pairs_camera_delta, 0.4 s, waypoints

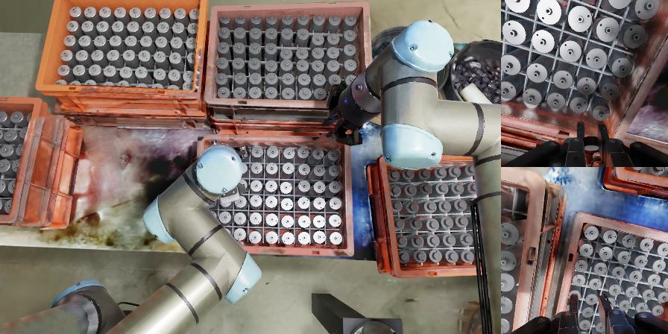R 178 -86 762, -20 26 95, 21 95 -21, 24. L -74 -30 859, -8 -12 99, -96 26 -4, 17. Camera 1013, -2 -22 -97

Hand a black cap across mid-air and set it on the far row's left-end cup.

R: position x=+80 y=-74 z=+11 rotation rx=+0.8 ry=+5.4 rz=+6.3 grip=-1 | L: position x=-23 y=-11 z=+61 rotation rx=-0.7 ry=-5.8 rz=-26.8 grip=-2
